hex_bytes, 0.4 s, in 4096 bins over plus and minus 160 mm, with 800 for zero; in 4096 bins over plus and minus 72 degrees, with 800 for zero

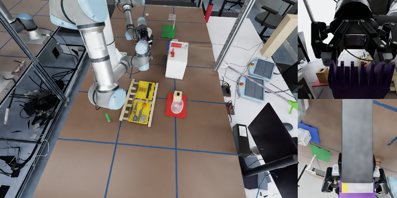R -25 765 1112, 5 45 89, -95 30 -9, 50. L -5 822 1094, 17 27 -95, -96 28 -9, 43. Camera 1014, 1 82 57, 100 -1 0

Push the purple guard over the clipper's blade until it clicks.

8078007AD7FD8037FB447800800800800800800F7A
